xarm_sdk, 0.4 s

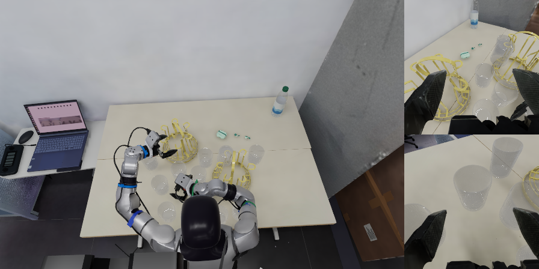R 261 119 123, 38 76 -53, 89 -45 -1, 81. L 393 125 282, 47 -81 -36, -86 -51 1, 81. Camera -129 -6 1128, 55 -1 -83, -6 -100 -3
right.set_servo_cartesian([261.1, 119.2, 123.3, -178.8, -58.0, 62.3])
right.set_gripper_position(846)
left.set_servo_cartesian([392.9, 125.2, 282.3, 178.1, -69.0, -57.6])
left.set_gripper_position(844)

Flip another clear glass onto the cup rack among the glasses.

right.set_servo_cartesian([263.3, 139.5, 112.6, -179.5, -56.2, 62.0])
right.set_gripper_position(850)
left.set_servo_cartesian([390.9, 154.5, 289.9, 178.7, -70.6, -56.0])
left.set_gripper_position(850)
